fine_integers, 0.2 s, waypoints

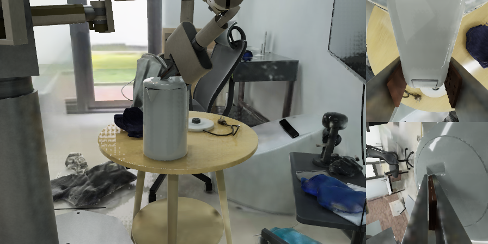R 436 -22 255, -22 76 -61, 16 -59 -79, 0. L 527 36 206, -8 -5 -100, -53 85 0, 35. Camera 41 -900 435, 44 84 -32, 89 -46 1
43587,-2154,25481,-22093,-3049,1584,0,52718,3646,20607,8411,-29358,444,3464

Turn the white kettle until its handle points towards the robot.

43809,-2165,25407,-22142,-3025,1546,0,52438,4354,20607,9549,-29026,501,3289
